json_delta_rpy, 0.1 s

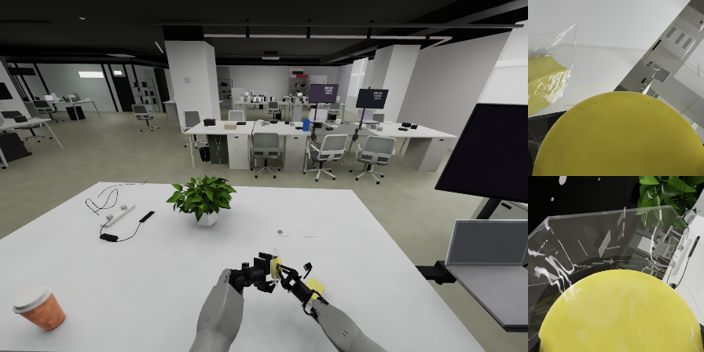R 661 -6 181, 61 73 31, 45 0 -89, 71. L 660 5 178, 53 -73 -43, 64 1 77, 89. Base. Camera 147 59 871, 89 0 -45, 0 -100 1

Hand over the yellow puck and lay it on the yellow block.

{"right": {"position": {"x": 0.2, "y": -0.3, "z": 0.6}, "grip": 0.33}, "left": {"position": {"x": 0.3, "y": -0.3, "z": 0.8}, "rotation": {"roll": 0.1, "pitch": -0.1, "yaw": -0.1}, "grip": 0.53}}
